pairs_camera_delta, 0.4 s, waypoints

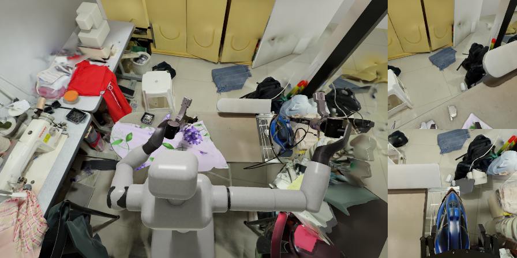R 564 -54 1108, -7 -20 98, 100 3 8, 69. L -22 -79 1244, 36 -34 87, 89 41 -21, 69. Camera 1327, 2 -48 -88

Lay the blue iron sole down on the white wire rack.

done
